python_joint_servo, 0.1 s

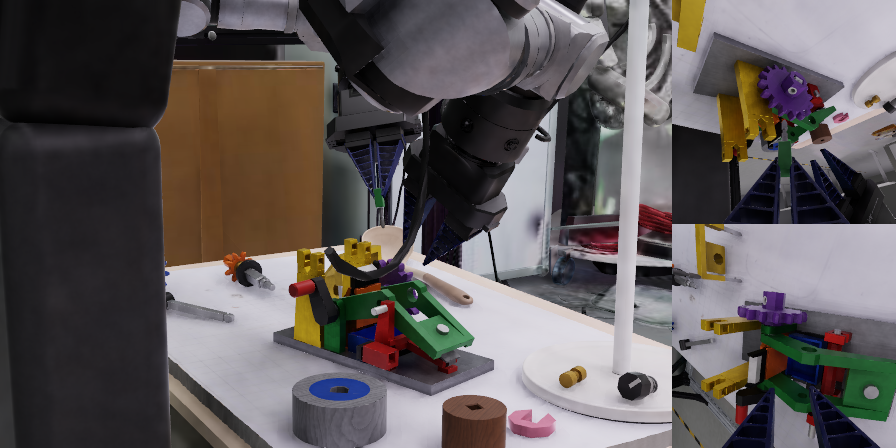R joints -31 -33 33 -94 -69 74 -78, 316 -37 137, -1 59 -80, 37 -74 -56, 29. L joints -46 37 -28 -63 87 90 25, 358 123 173, -24 -55 -80, 78 -60 18, 9. Camera -261 -909 385, 47 86 -21, 88 -48 0
right.servo_j([-0.543, -0.579, 0.569, -1.637, -1.204, 1.284, -1.361])
right.gripper.move(0.029)
left.servo_j([-0.804, 0.654, -0.491, -1.102, 1.513, 1.579, 0.436])
left.gripper.move(0.009)

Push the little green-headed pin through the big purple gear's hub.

right.gripper.move(0.030)
left.servo_j([-0.844, 0.626, -0.509, -1.033, 1.501, 1.580, 0.541])
left.gripper.move(0.000)
